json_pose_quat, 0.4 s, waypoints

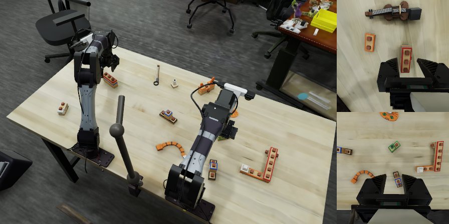R 248 -250 203, 44 -2 -90, 0 -100 3, 50. L 422 464 77, 7 25 -97, 96 -28 0, 65. Camera -382 -345 1064, 56 29 -78, 47 -88 0
{"right": {"position": [0.248, -0.250, 0.203], "rotation": [0.012, 0.974, 0.005, 0.226], "gripper": 0.050}, "left": {"position": [0.422, 0.464, 0.077], "rotation": [0.081, -0.792, -0.596, -0.104], "gripper": 0.065}}

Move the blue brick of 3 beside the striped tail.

{"right": {"position": [0.248, -0.252, 0.203], "rotation": [0.017, 0.974, 0.004, 0.226], "gripper": 0.051}, "left": {"position": [0.426, 0.474, 0.028], "rotation": [0.086, -0.789, -0.599, -0.103]}}
